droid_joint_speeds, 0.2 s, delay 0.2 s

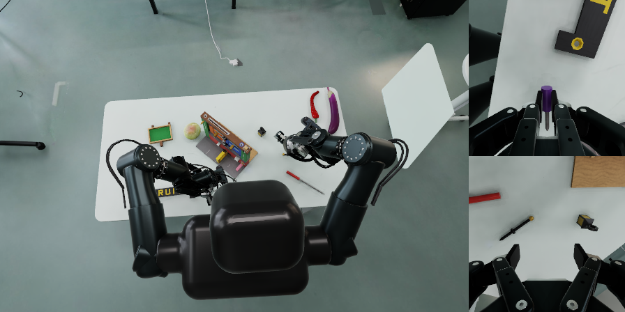R joints 119 -25 -58 100 31 -9 -20, 391 -219 154, 33 1 -94, 66 71 24, 75. L joints -93 10 38 -105 68 -33 20, 234 124 48, 2 -1 -100, 95 30 1, 14. Camera 9 17 1214, 31 -1 -95, -7 -100 -1

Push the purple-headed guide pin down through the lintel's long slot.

[0.00, 0.00, 0.00, 0.00, 0.00, 0.00, 0.00, 0.14, -0.04, 0.25, -0.13, -0.17, -0.51, 0.34, 0.41, 1.00]
